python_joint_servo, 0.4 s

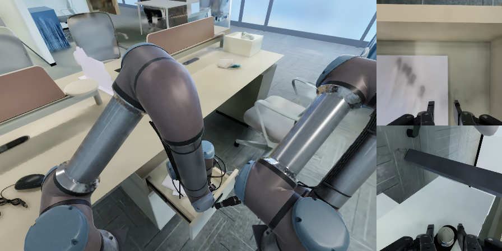R joints 37 -33 155 -153 -60 -96, 215 -132 122, -5 89 -45, -42 39 82, 36. L joints 25 -44 126 -172 -90 -200, 319 -70 74, 0 0 -100, -69 -73 0, 30. Camera -145 -2 912, 75 -1 -66, -3 -100 -2
right.servo_j([0.650, -0.576, 2.702, -2.673, -1.052, -1.673])
right.gripper.move(0.036)
left.servo_j([0.444, -0.774, 2.201, -3.006, -1.569, -3.499])
left.gripper.move(0.030)

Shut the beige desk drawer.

right.gripper.move(0.037)
left.servo_j([0.448, -1.112, 2.244, -2.712, -1.569, -3.494])
